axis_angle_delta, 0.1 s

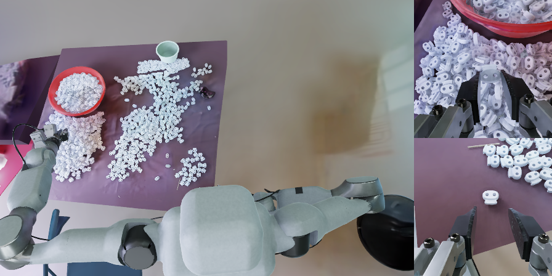R 176 15 46, 31 63 -71, 90 -44 0, 36. L 500 661 98, 63 11 -77, 17 -99 0, 21. Camera 34 19 1345, 29 -1 -96, -7 -100 -1

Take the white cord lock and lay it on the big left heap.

right position: 0.5 1.1 -0.5; rotation: 0.97 0.19 0.18 0.2; gripper: 3.6
left position: 0.2 0.2 -1.0; gripper: 1.1
